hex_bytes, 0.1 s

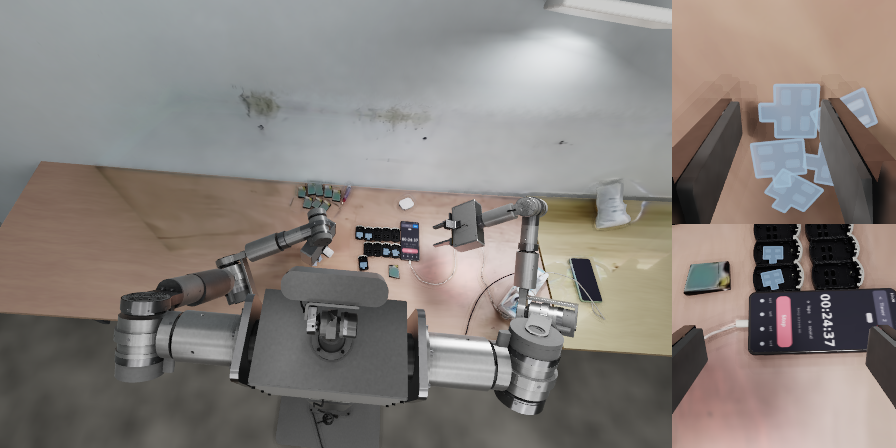R 361 1088 553, -64 77 7, 12 1 99, 62. L -46 1214 532, 0 100 0, -54 0 -84, 30. Camera 1236, 1 88 48, 100 -1 0

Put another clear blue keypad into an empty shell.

8008008008008008003C5801804815800800800A38
